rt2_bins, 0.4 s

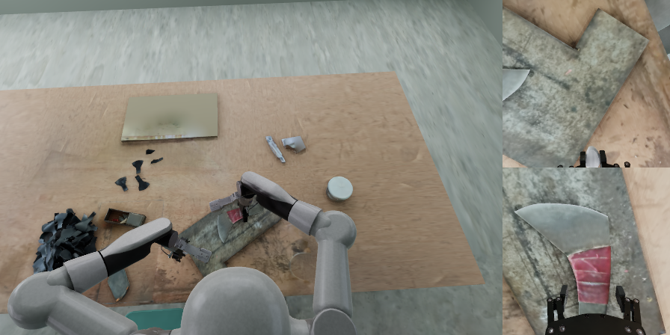R 472 -16 44, -3 15 -99, 98 21 0, 69. L 312 232 57, -3 -6 -100, -91 41 0, 20. Camera 80 -37 1216, 46 -3 -89, -7 -100 0

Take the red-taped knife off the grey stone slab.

0 127 129 117 129 129 128 0 121 145 128 128 128 146 255
